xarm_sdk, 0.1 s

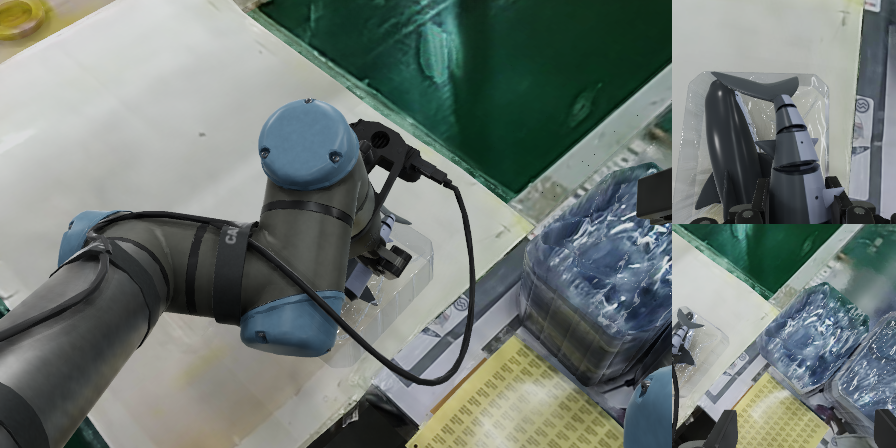R 376 -260 430, 47 0 -88, -1 -100 0, 87. L 498 2 146, 28 -17 -94, -53 -85 0, 40. Camera 23 -7 899, 56 5 -82, 9 -100 0
right.set_servo_cartesian([376.1, -259.8, 430.3, -179.9, -28.0, -0.7])
right.set_gripper_position(845)
left.set_servo_cartesian([498.1, 1.9, 146.3, -179.9, -19.5, -31.7])
left.set_gripper_position(387)

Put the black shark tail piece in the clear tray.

left.set_servo_cartesian([498.9, 2.0, 143.0, -179.9, -19.6, -31.6])
left.set_gripper_position(3)
